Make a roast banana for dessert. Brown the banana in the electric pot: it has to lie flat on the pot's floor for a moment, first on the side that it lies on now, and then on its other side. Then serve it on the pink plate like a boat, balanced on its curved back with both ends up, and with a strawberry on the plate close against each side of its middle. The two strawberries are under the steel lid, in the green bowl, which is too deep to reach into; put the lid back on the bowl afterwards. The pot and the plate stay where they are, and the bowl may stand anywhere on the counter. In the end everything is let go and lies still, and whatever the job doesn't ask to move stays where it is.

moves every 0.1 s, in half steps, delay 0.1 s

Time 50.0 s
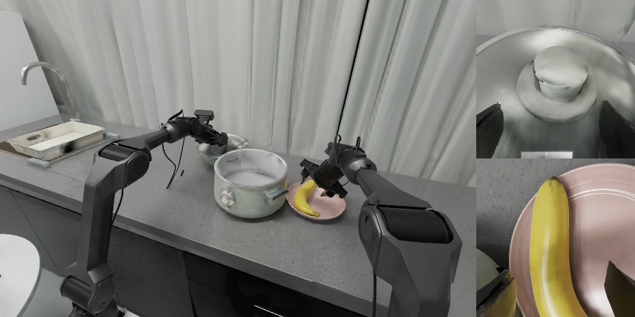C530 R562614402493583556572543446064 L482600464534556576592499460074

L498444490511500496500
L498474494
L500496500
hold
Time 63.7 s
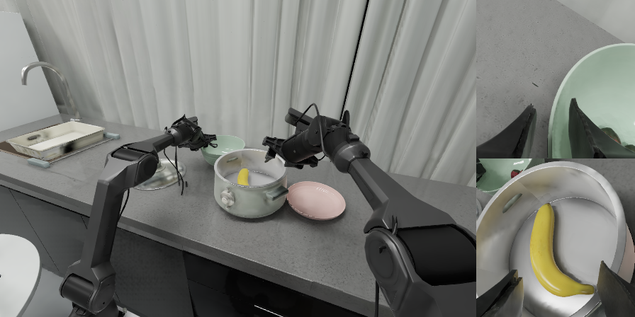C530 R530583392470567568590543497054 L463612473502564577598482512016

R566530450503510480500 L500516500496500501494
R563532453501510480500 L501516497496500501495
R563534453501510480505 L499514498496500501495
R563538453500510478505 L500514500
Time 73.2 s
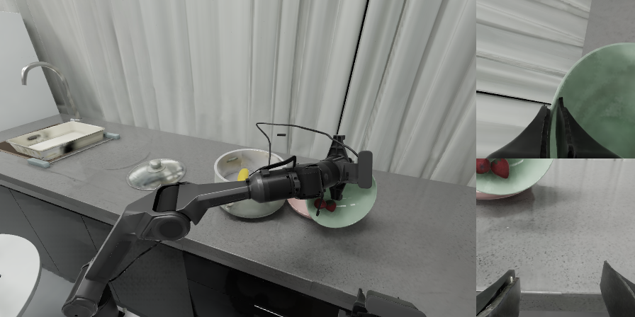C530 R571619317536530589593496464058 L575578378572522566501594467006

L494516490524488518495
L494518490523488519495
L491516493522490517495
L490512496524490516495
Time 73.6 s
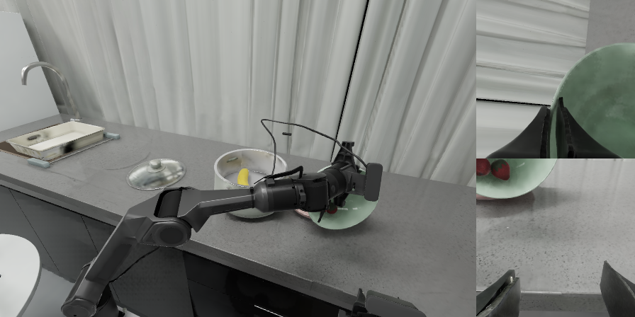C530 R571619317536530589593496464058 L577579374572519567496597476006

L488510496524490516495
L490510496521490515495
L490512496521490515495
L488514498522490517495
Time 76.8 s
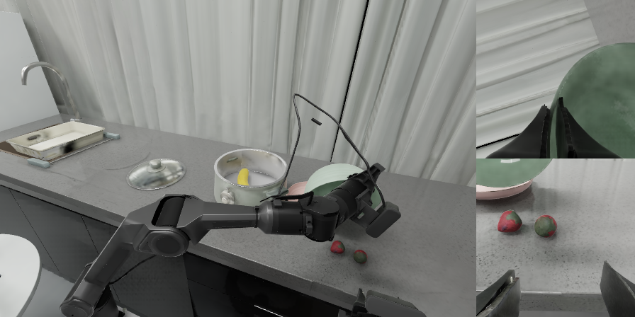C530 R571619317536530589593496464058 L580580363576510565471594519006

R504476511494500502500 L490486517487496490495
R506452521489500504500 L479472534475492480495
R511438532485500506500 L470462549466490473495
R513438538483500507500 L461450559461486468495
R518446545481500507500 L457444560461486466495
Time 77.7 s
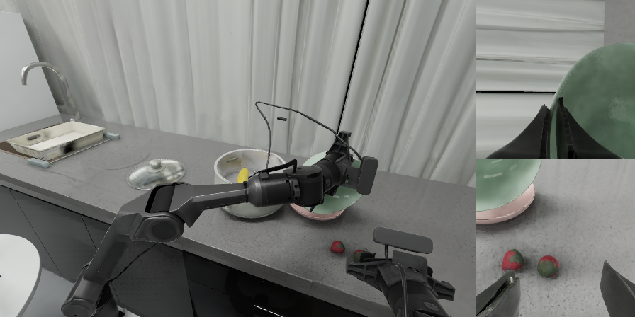C530 R574602329533546583594497465058 L571571379568514572495599486006

R499514567471496514500 L461458554464490463495
R485536555472498516493 L459458555464490463495
R477550546471498514493 L459458553464490463495
R473552534475500512494 L461462548466492464495
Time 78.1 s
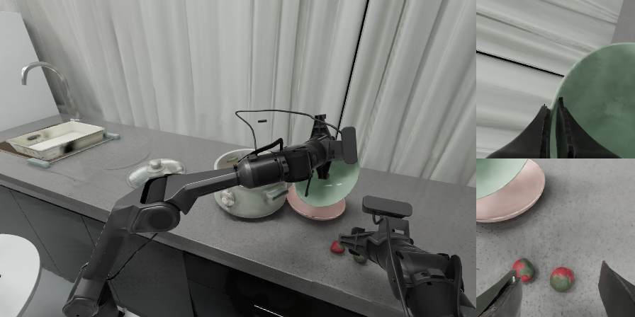C530 R573605341526561575595499468054 L563566389563516576514594468006

R475546525478500509500 L467466541471494466495
R481534516483502505500 L476470531477496468495
R491520506488502503500 L491476514484502476495
R494514500489504500500 L496480510487504479495
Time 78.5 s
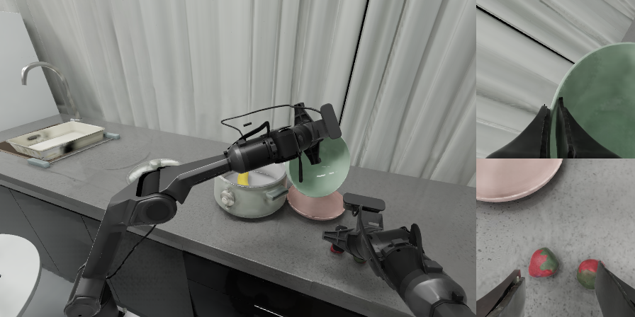C530 R568613347521572567595502469050 L556562398558519580531585458006

R496514500491504499500 L498480507488504481495
R495514498491504499500 L498480507490504480495
R497512497492502497500 L500480506491504482495
R500508496492502497500 L500482506491506482495
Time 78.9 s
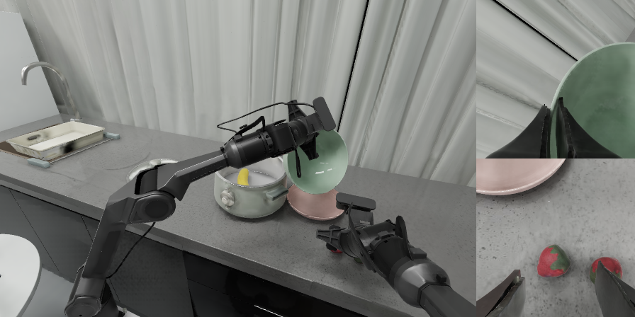C530 R566616349520575563595502468050 L553561401556520580537581454006

R500508496492502497500 L502482506492506484495
R502508495492504497500 L502482506493506483495
R502506493492504497500 L505482502493506483495
R504502490494504496500 L508484499496508484495
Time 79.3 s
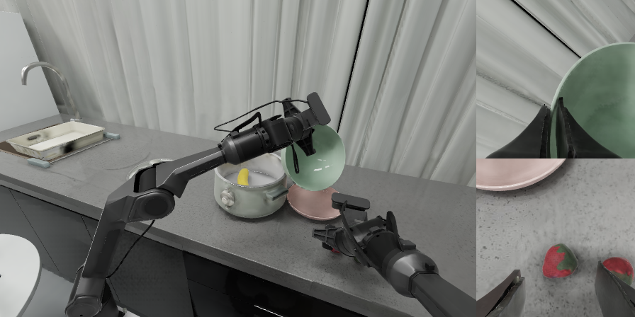C530 R565619350519577561594502467050 L551560403555521581541578452006

R507496486496502495500 L513486495497508486495
R509494486498502494500 L516486492497510488495
R511494485498502494500 L518488491500510489495
R511494485498502494500 L518488491501510491495
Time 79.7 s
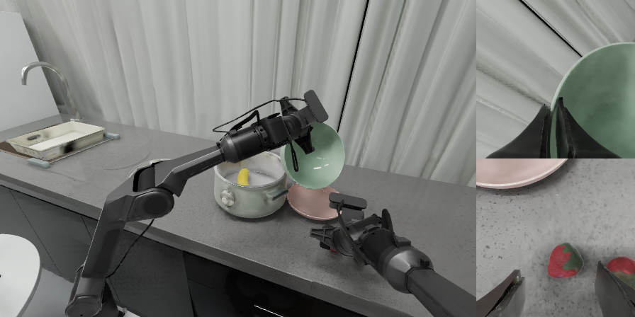C530 R564619351519578560594502467050 L550560404554521581543576451006

R511494485498502494500 L518488491501510491495
R509494486 L516488492501510491495
R507494491 L514490492502508493495
R504496494 L509492494500506496495
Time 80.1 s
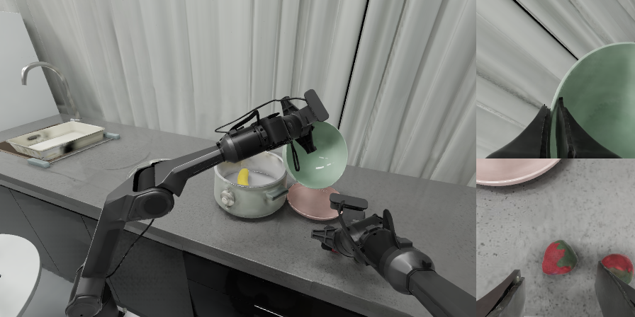C530 R565619350521578559594500467050 L551559403557520580544575450006

R503500497 L503498497
R501502497
hold
R501504497
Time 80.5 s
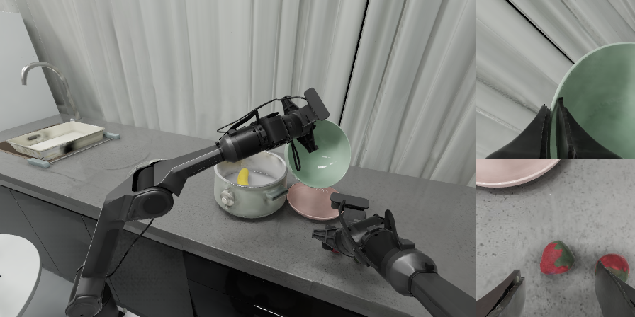C530 R565618349521578559594500467050 L552558403559519579544574449006

hold
hold
hold
hold
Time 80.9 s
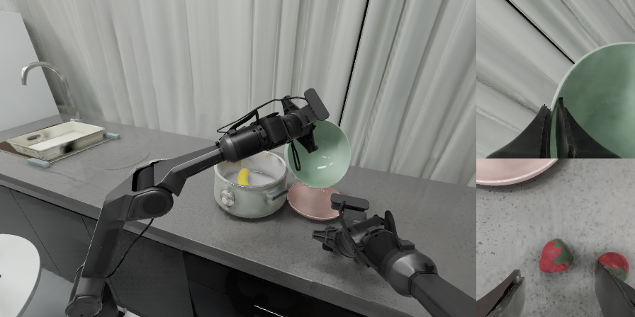C530 R565619349521578559594500467050 L552558403559519579544574449006

hold
R504514509 L482494520489494489495
R506528521 L464490540479488478495
R507540529 L449486557473484470495
R507546534 L442482564471482466495
R505546535 L441484562472480468495
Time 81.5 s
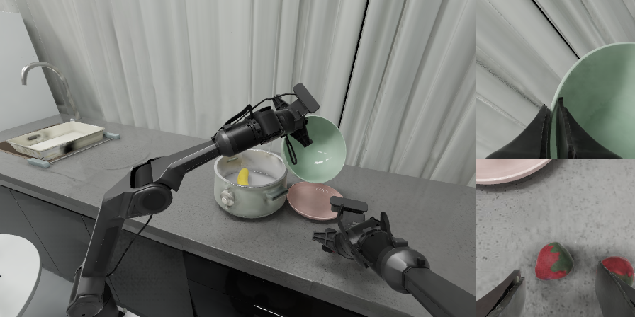C530 R567623351522578559594499466050 L547558409556521580554564445006

R505544535 L442488560472482468495
R503530525 L443494557473482470495
R501514514 L443498557474480472495
R498506507500500500461 L443500557476480473495
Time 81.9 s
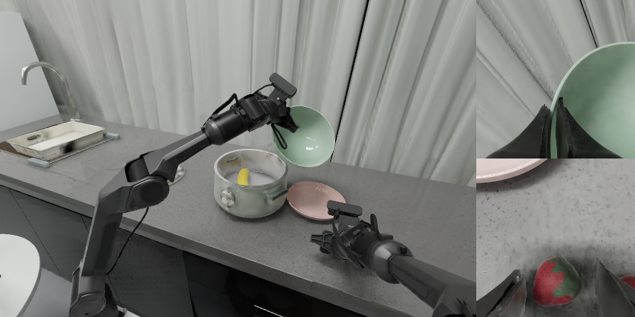C530 R568629355522578559594499466050 L537556420550524583569547445006

R498504505500500500461 L445502556476480473495
R497504503500500500477 L445506556478482472495
R497502503500498500482 L445508556479482474495
R496502501500498500482 L445512556480482476495
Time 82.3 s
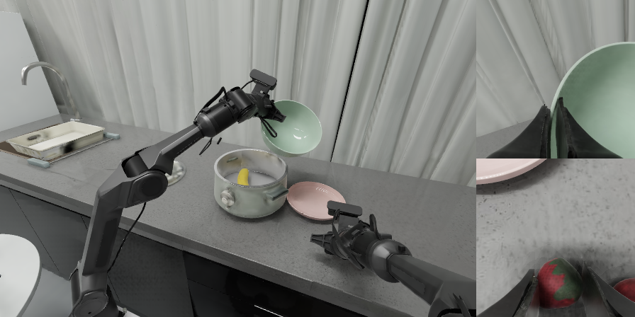C530 R568629356523577559594499466030 L526557431543528586581531449006

R496500501500498500483 L446514554481482475495
R496474501 L445514552481482475495
R496446501 L445516552481482475495
R501424508499494498490 L446520549482482477495
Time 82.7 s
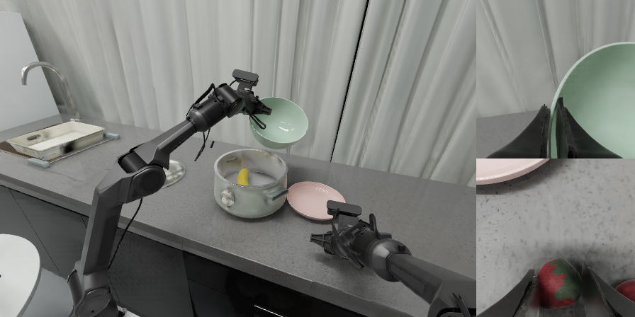C530 R568628356522578559594499466030 L515558440536531588589517457006

R503412512500490496490 L446524549483482479495
R503414523499482492490 L446528549483482479495
R503416529498478490490 L447532551484482481495
R500422539499472492490 L449540550482482481495
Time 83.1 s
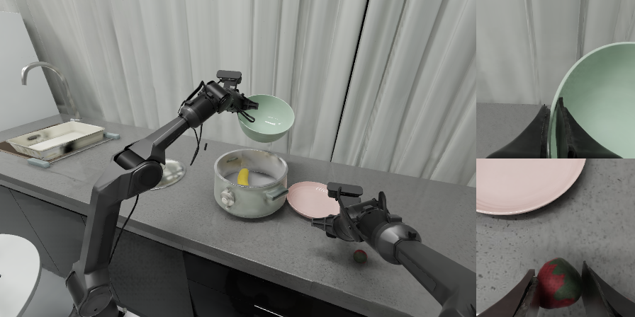C530 R567616360520578559596496473030 L504560448529534589594506467006

R495430547497468493490 L449546550482482481495
R492444557498466494490 L450548548482482481495
R491452564499464496490 L450546548484484483495
R494466571500466500490 L449550546483484483495
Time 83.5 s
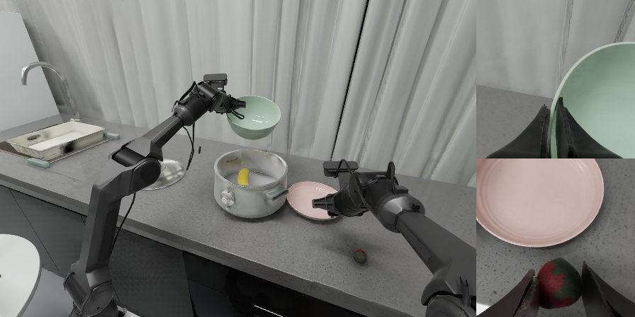C530 R567606368512579560599492491030 L493565456522539589597496478006

R494474578503466501490 L449554546483484485495
R499486578503470503490 L450558543483484485495
R502492577506474504490 L450558541483484485495
R507498572507478506490 L452562541483484485495
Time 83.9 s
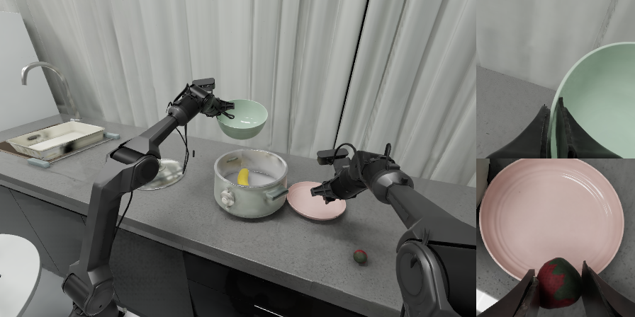C530 R567606381501581559599492511030 L482571463515544588599490489006

R508500570507480508490 L451562539484484487495
R511504567508484510490 L452566536484484487495
R512506562508486510490 L453568534484484487495
R514508557511490511490 L455570533485484489495
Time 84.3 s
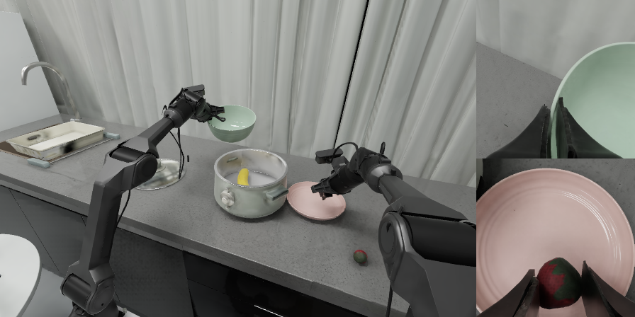C530 R569613393492581558597494522030 L472579469508550586599486499006

R515508554511490511490 L456570530485486489495
R517508554511492511490 L458572530485486489495
R519506553513494510490 L459574527484488491495
R511486532513498510490 L465576525484488491495
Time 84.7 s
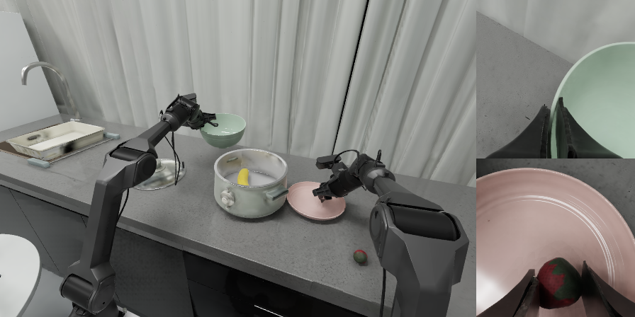C530 R573624403486582556596498527030 L463590473501557582598485509006

R502464516514500507490 L468580521484490493495
R497444508515500505490 L474580515484490493495
R496442506513502506490 L481574512487492494495
R495442504513502506490 L493554509491496493495
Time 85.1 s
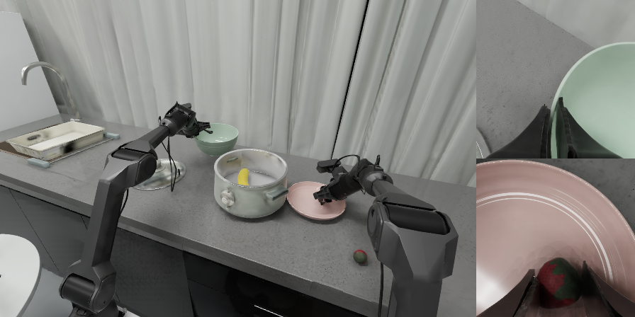C530 R574628405484582556596499529030 L455601476496563577598486516006

R495442504513502506490 L501542508497498493495
R494448502510502504490 L505536507499498492495
R496458500508500503490 L506534504499498492495
R497476497 L506524504500498494495
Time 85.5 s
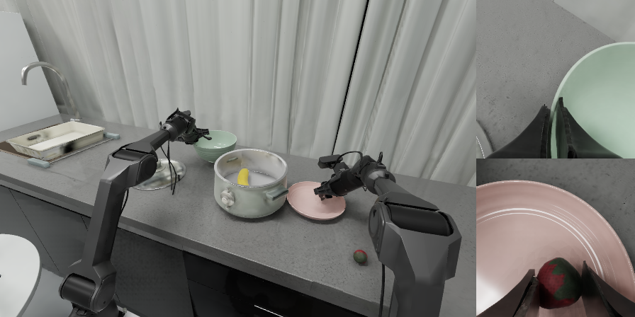C530 R574623406483579559596500528030 L454609476495566575597486518006

R497494497 L503520503
L506518504
L505520502
L505520502
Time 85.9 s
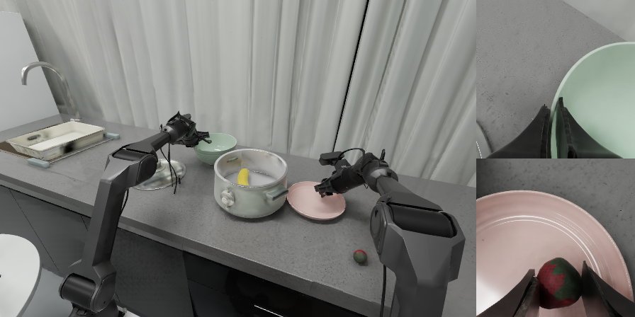C530 R574621406483578560596500528030 L454612477495566575597486518006

L505522502
L504520500
L504518499
L501518497
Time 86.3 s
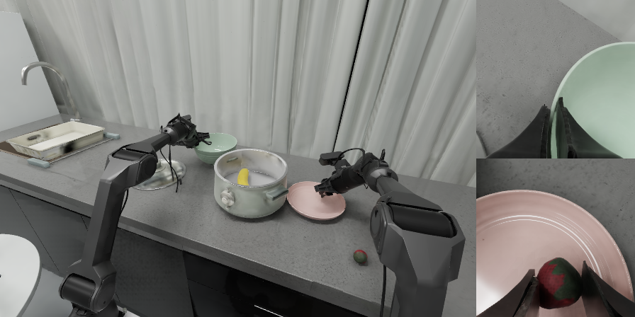C530 R574621406482578560596500528030 L455612477496564576597484518006

L501518497
L501518497
L503518497
L501518497
L501516497
L501516497
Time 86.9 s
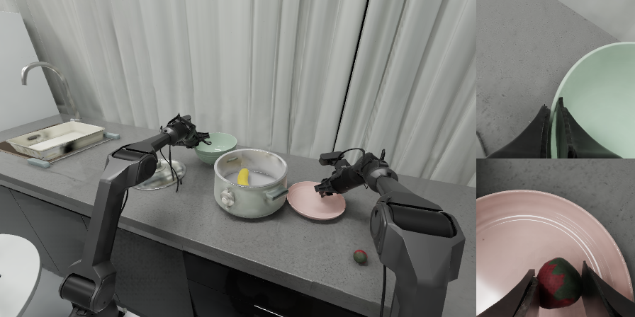C530 R574621406482578560596500528030 L455612477496564577597484518006

L503514497
L503514497
L501514497
L501512497
L501512497
L501512497
L499510498
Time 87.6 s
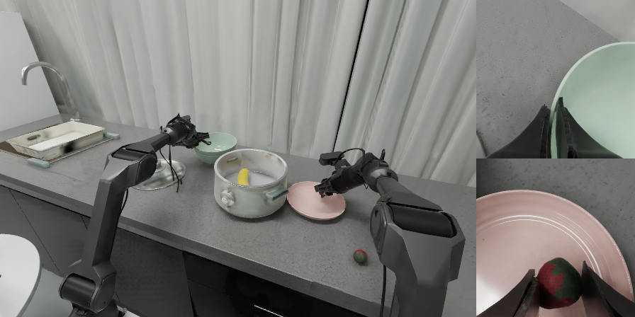C530 R574621406482578560596500528030 L454613477497564577597483519006

L499510498
L499510498
L499508498
L499508498
L499508498
L500508500
L500508500
L499506498
L500506500
L500506500
L500506500
L500506500
L499506498
L500504500
L500504500
L500504500
L500504500
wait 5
R502520499 L499504498501500502535
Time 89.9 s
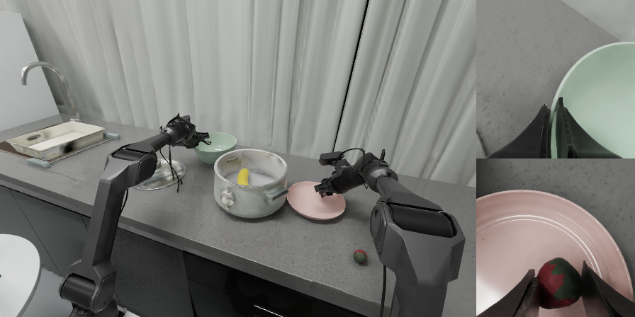C530 R574621406482578560596500528030 L454613477496565576597483519006

R504540499 L499502498501500502535
R504546500 L500494500502500499525
R505542502 L500454506512502497507
R507522502 L502416495514502497500
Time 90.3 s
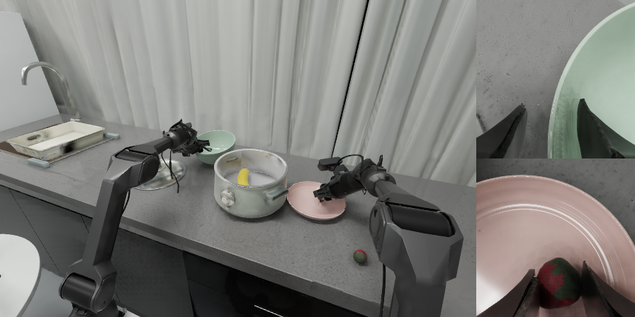C530 R573626405481578559596501529030 L454621476494570571597486521039

R507508502 L503394481514502497500
R505500502504502499515 L496386469509506496500
R506500500502502499515 L489392461506510498500
R506500500502502499510 L468420457500522500509
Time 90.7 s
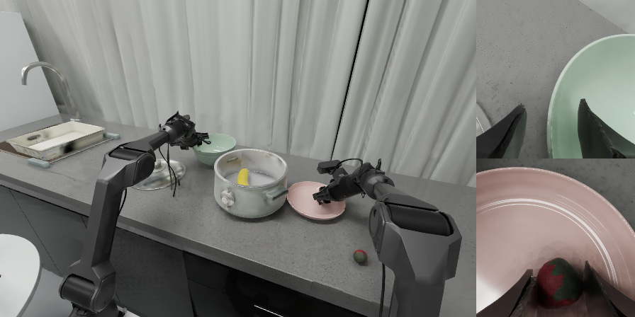C530 R573628405481578560596501529038 L454610473496568573597486518040

R506500500 L446444457496532501509
R507472491 L428472455494536502512
R508444482 L427488456496540501508
R508436460498504501500 L434496457502540499511
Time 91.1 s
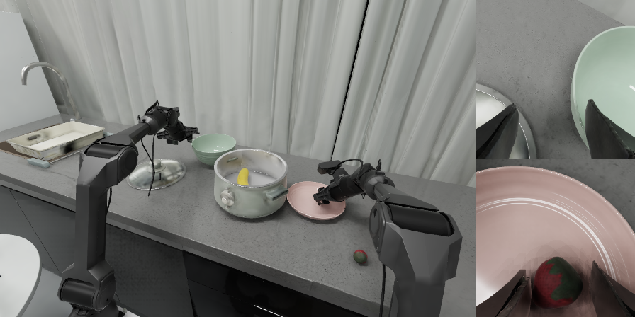C530 R574628405482578560596500529043 L446603465508572569599488502054

R505436442498506501500 L441500459508538499508
R505454425496510501500 L443502460514536497511
R504476417493512503500 L444504462516532496508
R505492414492514501500 L442508463519528494506
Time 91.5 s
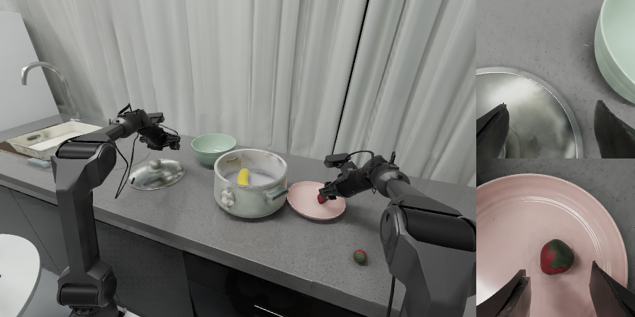C530 R575618396484577561597500525043 L434606455522573565597490478068

R507498413492514501500 L445512464523524493500
R509500415494516500505 L444516462528520493500
R512502418496516501505 L444516462529516493500
R513506419496518501500 L444516462533510496500
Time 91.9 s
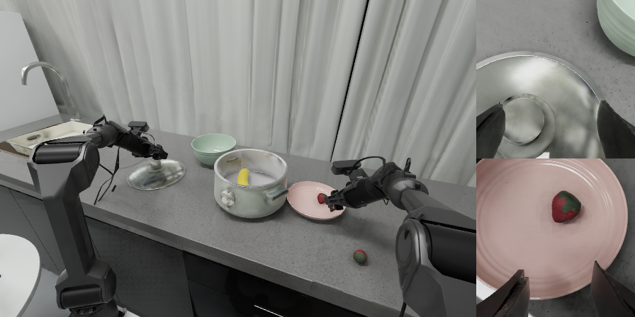C530 R575615381488579560598502518046 L424610447532567567592495461072

R513512419496518501500 L444514462535504495500
R511514420496518501500 L466506479525500492500
R511518420496518501500 L488496496515498488500
R511520420496520501500 L503490507509498484500
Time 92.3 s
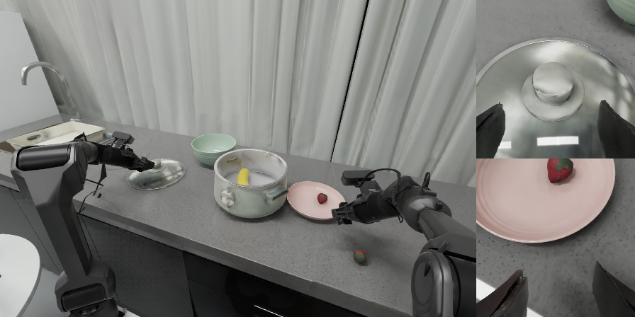C530 R575614367493579561600502509047 L414613440531558575590507457072

R511524420496520500500 L513490506503498481500
R512524426497520499500 L515492505503500481500
R512526437497518499500 L515492505503500480500
R512526448497516499500 L513494506502500482500
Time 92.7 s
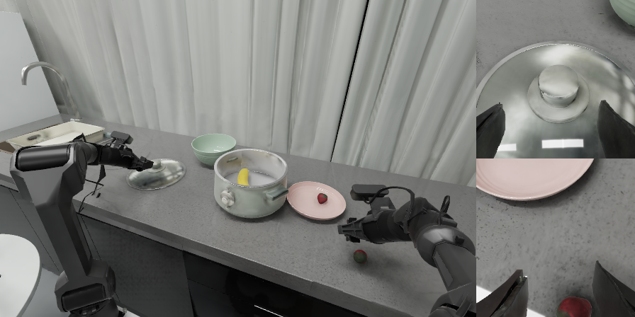C530 R576615353499578562600502499047 L413612441531556577591507459072

R512526470496510500500 L510498504499500487500
R512524476496508500500 L507502502499500492500
R511524478494508500500 L505504502
R511526478494508500500
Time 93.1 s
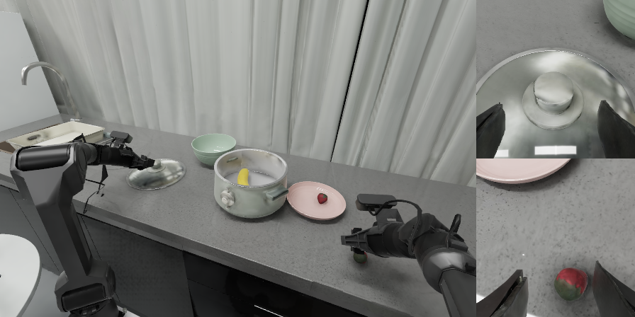C530 R576615347504577564600501494047 L415612441533554577591503459072

R510526481494508500500
R510526483494508500500
R511526485494508500500
R511526485494508502500
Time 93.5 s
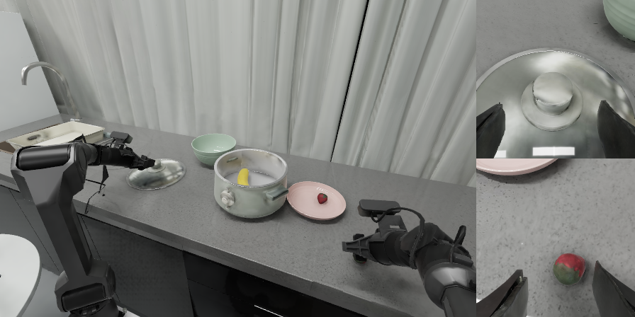C530 R576615343506576565600500491047 L415612441534554577591502459072

R512526487494508502500
R512524493494506500500
R511522500494504500500
R512522502493502503500
